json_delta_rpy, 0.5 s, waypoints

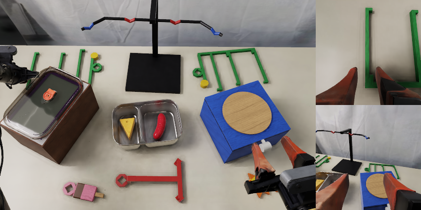R 188 -251 327, 97 20 -17, 21 -98 3, 57. L 560 459 52, 52 2 -85, 4 -100 0, 28. Camera -20 -20 849, 50 0 -86, 1 -100 0

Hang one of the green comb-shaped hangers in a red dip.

{"right": {"position": {"x": -0.1, "y": -0.1, "z": -0.4}, "grip": 0.56}, "left": {"position": {"x": 22.0, "y": 1.6, "z": -45.3}, "rotation": {"roll": 0.2, "pitch": 0.6, "yaw": 0.1}}}
